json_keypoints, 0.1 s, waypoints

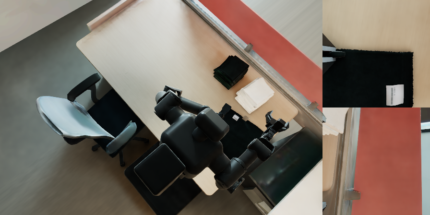R 570 -216 223, 95 15 -26, 16 -99 0, 107. L 309 19 18, 27 -4 -96, 17 -98 8, 9. Camera -305 -84 1805, 21 24 -95, 76 -65 0
{"right": {"points": [455.4, -234.6, 254.1, 559.9, -153.8, 223.3, 579.8, -278.8, 222.8]}, "left": {"points": [276.3, 23.4, 133.8, 311.0, 4.8, 19.5, 306.1, 33.5, 17.0]}}

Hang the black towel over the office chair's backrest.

{"left": {"points": [274.0, 28.7, 194.9, 310.3, -2.3, 84.3, 307.0, 16.9, 79.7]}}
